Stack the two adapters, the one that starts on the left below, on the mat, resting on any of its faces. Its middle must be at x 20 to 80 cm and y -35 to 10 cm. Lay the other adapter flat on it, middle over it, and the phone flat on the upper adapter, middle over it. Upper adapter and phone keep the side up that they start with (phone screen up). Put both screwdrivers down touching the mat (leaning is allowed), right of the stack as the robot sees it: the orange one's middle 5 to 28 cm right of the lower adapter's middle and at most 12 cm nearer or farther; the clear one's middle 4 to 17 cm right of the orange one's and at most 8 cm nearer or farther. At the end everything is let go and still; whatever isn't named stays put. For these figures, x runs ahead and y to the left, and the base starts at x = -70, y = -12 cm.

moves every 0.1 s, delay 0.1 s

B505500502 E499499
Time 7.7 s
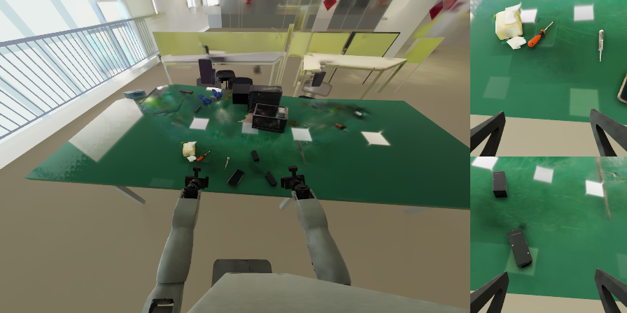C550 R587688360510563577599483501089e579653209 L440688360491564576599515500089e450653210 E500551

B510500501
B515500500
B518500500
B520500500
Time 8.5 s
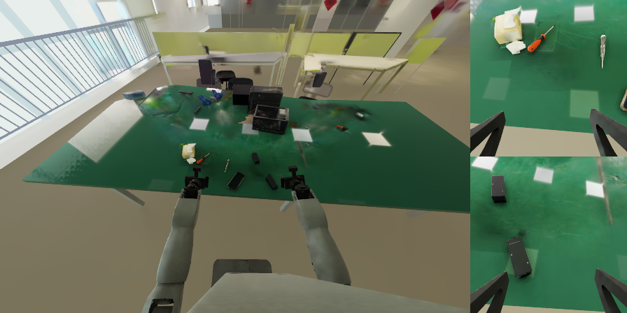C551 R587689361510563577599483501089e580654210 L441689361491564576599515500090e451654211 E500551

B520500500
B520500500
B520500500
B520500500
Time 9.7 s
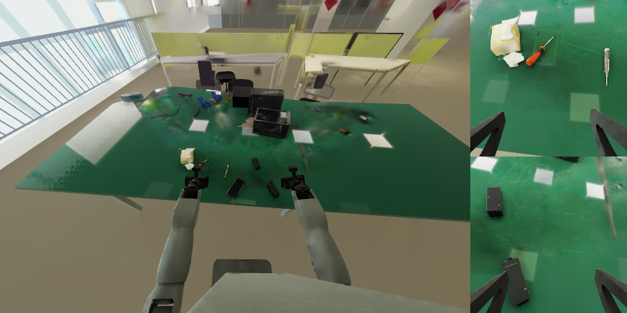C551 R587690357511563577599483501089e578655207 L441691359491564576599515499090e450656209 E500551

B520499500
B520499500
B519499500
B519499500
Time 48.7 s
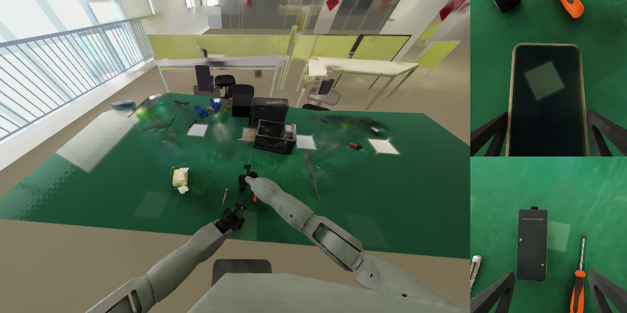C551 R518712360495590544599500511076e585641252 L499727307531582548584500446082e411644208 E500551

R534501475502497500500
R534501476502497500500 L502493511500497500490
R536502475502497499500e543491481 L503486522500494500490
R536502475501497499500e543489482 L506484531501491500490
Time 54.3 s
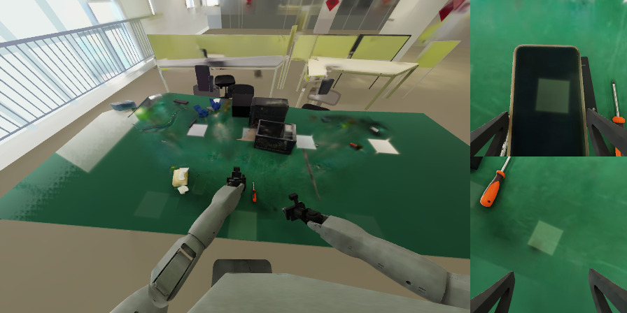C551 R578710314481582554594500533076e649612212 L496714360503582557600500496081e446650235 E500551

L467506482500508501490
L467504485500508500490
L468508487501507500490
L470511489501506501490
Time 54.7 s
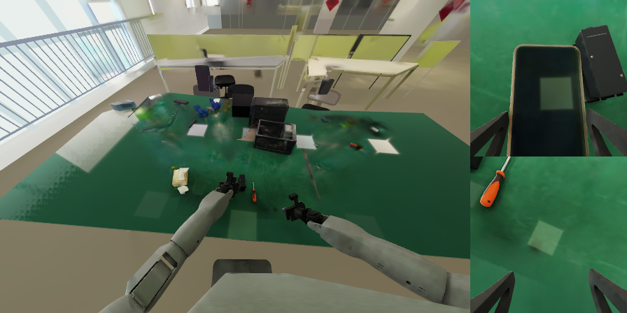C551 R578710314481582554594500533076e649612212 L486717353510583556599498484081e431648229 E500551

L477509492501504502490
L488510496
L496510500e493496505
L502510500e496497506
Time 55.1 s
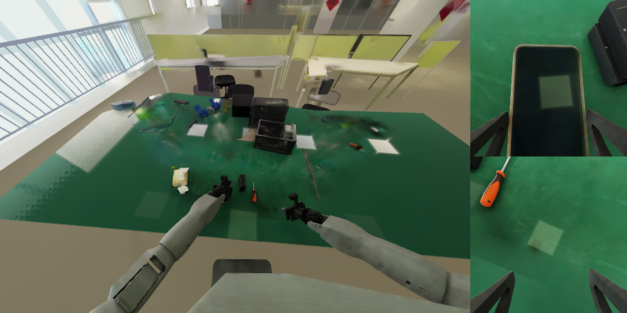C551 R578710314481582554594500533076e649612212 L477723349511583555598501479081e423646227 E500551

L499507503500501499490
L494503507
L494501507
L498501505
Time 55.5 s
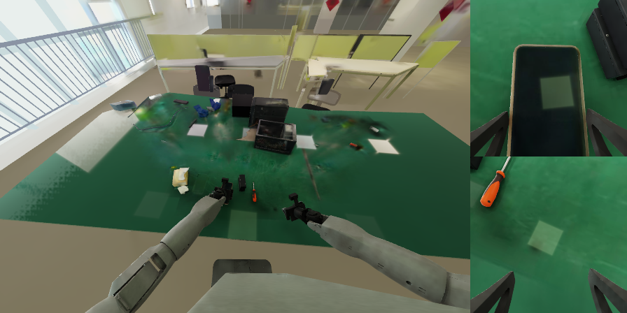C551 R578710314481582554594500533076e649612212 L478728348513583554598499478081e422646228 E500551

L500503504
L500504504
L500501504
L502497505
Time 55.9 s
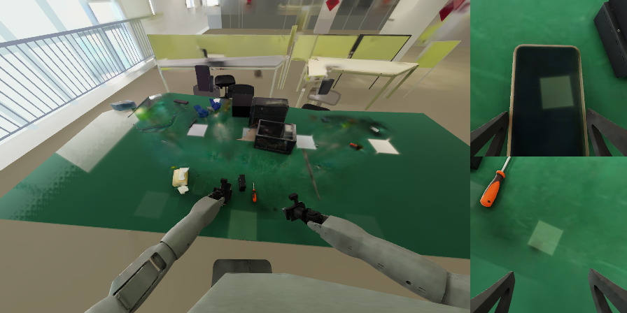C551 R578710314481582554594500533076e649612212 L476730348512583554598500479081e422646229 E500551

L503495505
L503495505
L502495505
L502497503501501500487
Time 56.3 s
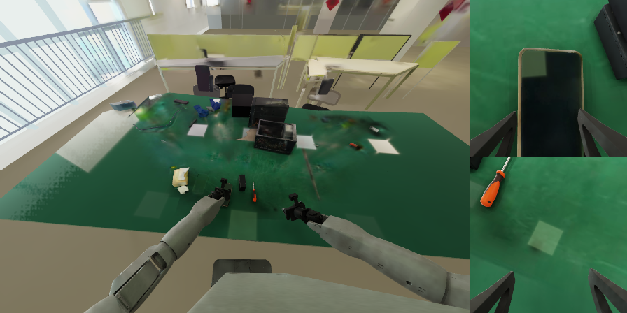C551 R578710314481582554594500533076e649612212 L476730349512583555598500479056e422646229 E500551

hold
hold
L500500500
hold
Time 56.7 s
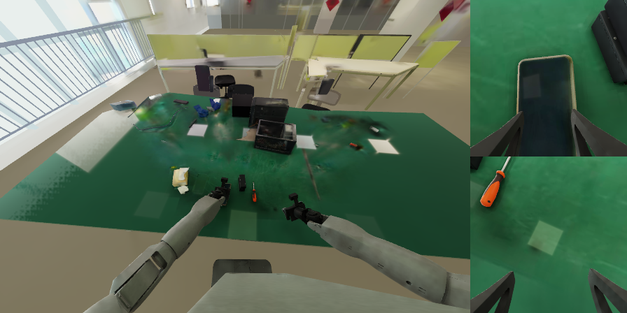C551 R578710314481582554594500533076e649612212 L477729350512582556598500478050e422646230 E500551

hold
hold
L499504499499499495540
L498507499498499490540
L496507499498499492526
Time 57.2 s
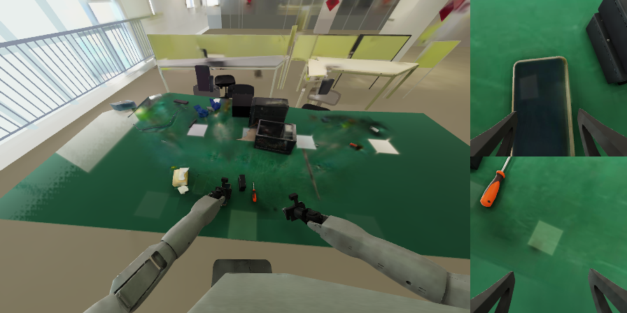C551 R578710314481582554594500533076e649612212 L479729350517582555597495477074e422646230 E500551

L492507500498498494507
L493507500498498493500
L493507500499498492500
L493507500499499493500
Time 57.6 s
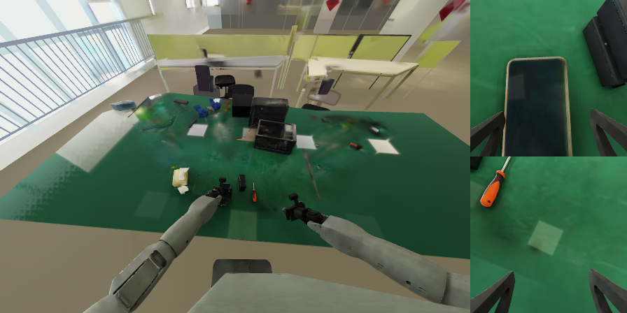C551 R578710314481582554594500533076e649612212 L479731350526580554596483479090e422646230 E500551

L494507499498499494500
L494505499499499497500
L496502500
L497500500
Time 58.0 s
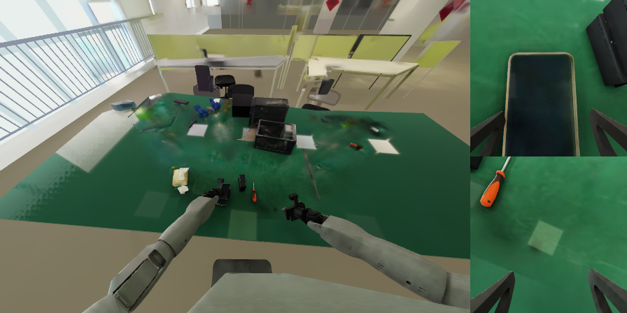C551 R578710314481582554594500533076e649612212 L477733350531579552595476480090e422645230 E500551

L498500500
L497500500
L497500500
hold
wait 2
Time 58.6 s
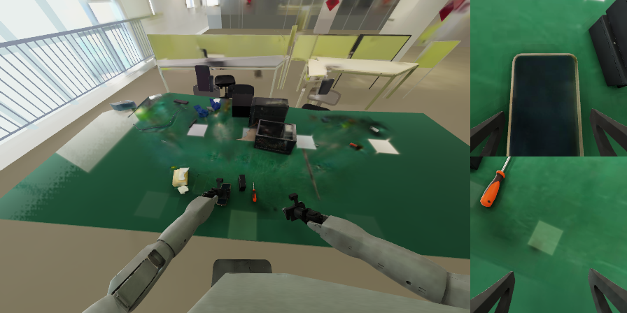C551 R578710314481582554594500533076e649612212 L476733350530579553595477480090e421645230 E500551

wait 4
L499502500
L498503500
L500505500
L501507500
L502506501
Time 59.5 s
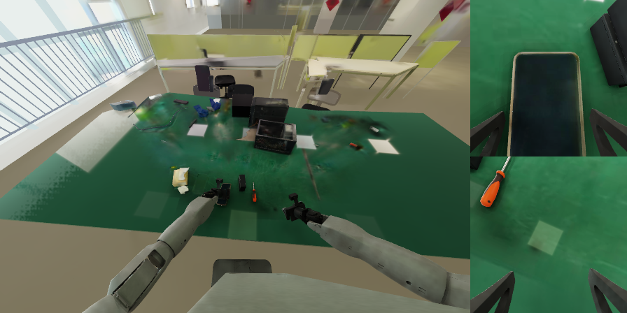C551 R578710314481582554594500533076e649612212 L475734350531579553595476481090e421645230 E500551

L503505500
L505503500500500500460
L505500501500500500460
L503499501500501500460
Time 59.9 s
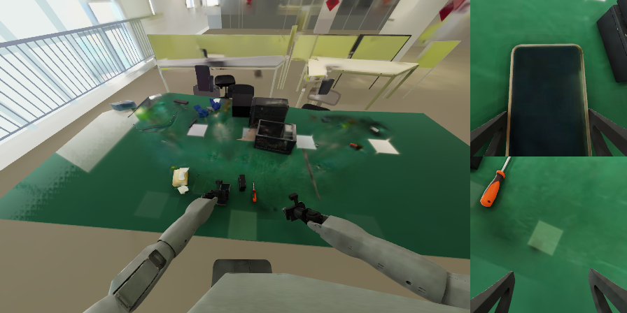C551 R578710314481582554594500533076e649612212 L475737349531579552595476481082e422646230 E500551

L503499501500501500460
L503499501500500500460
L503499501
L503499501
L503495501
L502490501
L500483500501501507490
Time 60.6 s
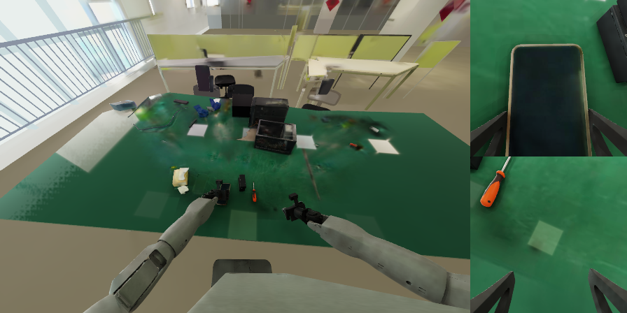C551 R578710314481582554594500533076e649612212 L475736349530580552595476481082e422646230 E500551

L501475501503501513490
L501470503504501516490
L501471501504501515490
L501482501503501508490
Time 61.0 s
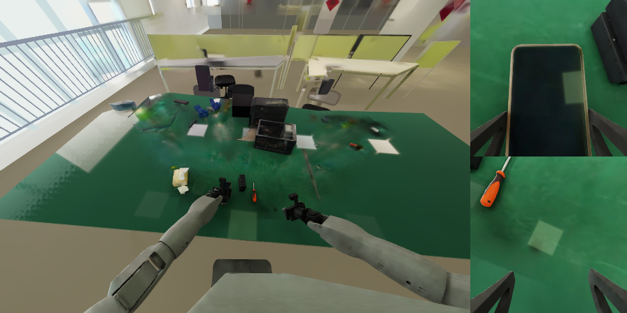C551 R578710314481582554594500533076e649612212 L476728349516583554598495480082e422646229 E500551

L500493500
L497499499
L496501499
L496500499
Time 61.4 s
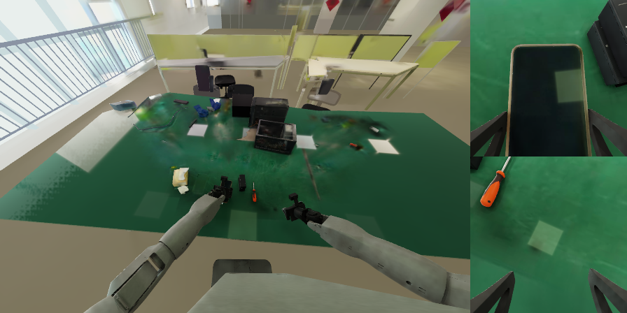C551 R578710314481582554594500533076e649612212 L477725350513582555598499479082e421646229 E500551

L498499500
L499498501
L500498501
hold
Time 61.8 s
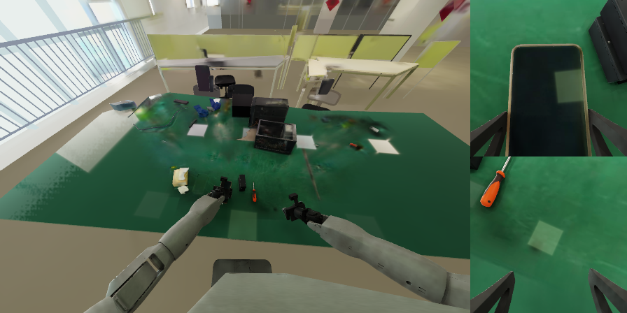C551 R578710314481582554594500533076e649612212 L477725349513582555598499479082e421646228 E500551

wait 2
L510496507500497500490
L521492513500495500490
L531488518500494500490
L541485519500496498490
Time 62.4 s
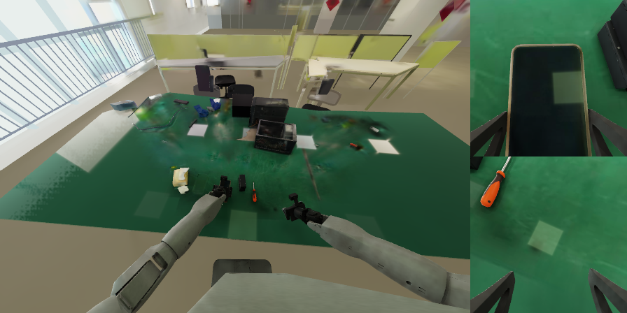C551 R578710314481582554594500533076e649612212 L478724351507583556599502484082e425647230 E500551

L537485519500495498490
L531487519500494499490
L529488519500494500490
L530489518500495500490
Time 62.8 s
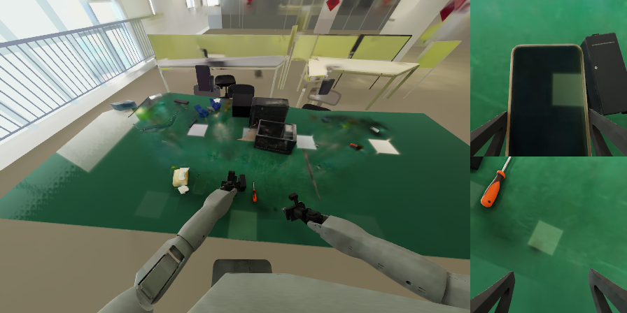C551 R578710314481582554594500533076e649612212 L490720358504582556600501492082e438649235 E500551

L534488518500495499490
L534488518500495499490
L533491519500495499490
L531493518501496499490
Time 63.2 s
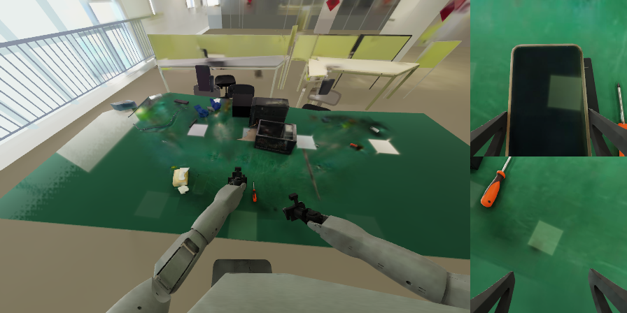C551 R578710314481582554594500533076e649612212 L501717364499583556600502499082e451648240 E500551

L522495513500497499490
L515502509
L510509506500498500490
L507510506
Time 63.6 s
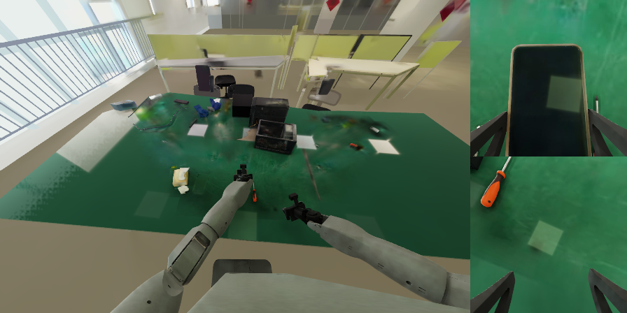C551 R578710314481582554594500533076e649612212 L509716369498582557600500504082e459647245 E500551

L507508504
L508504503
L509502503
L507502503
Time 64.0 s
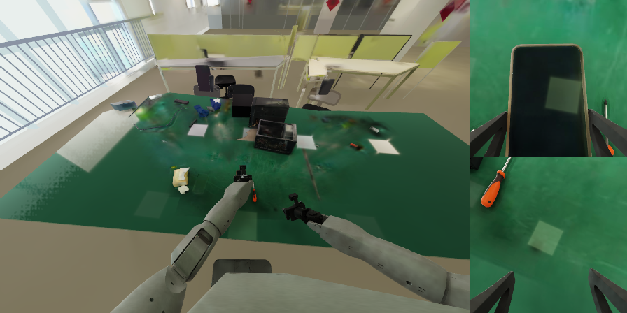C551 R578710314481582554594500533076e649612212 L509721369496583556600501505082e462646247 E500551

L504505502
L502503502
L503502501
L504501502
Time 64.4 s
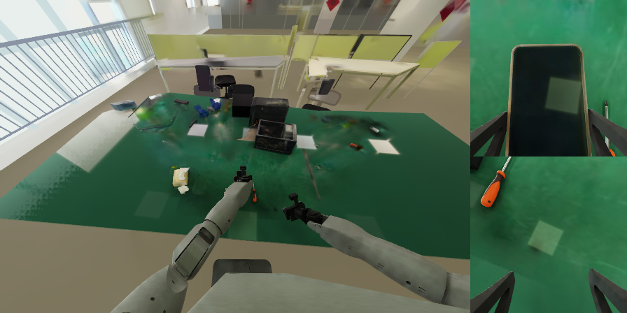C551 R578710314481582554594500533076e649612212 L509723370496583556600501505082e462646248 E500551

L504501502
L505500501
L504499500
L504500500
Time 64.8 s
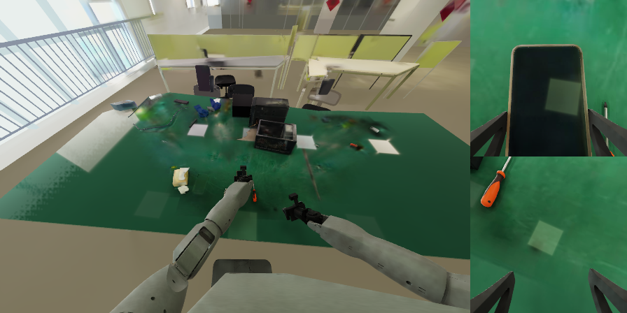C551 R578710314481582554594500533076e649612212 L509723370496582557600501505082e463645248 E500551

L504501500
L504500500
L504499500
L502500499
hold
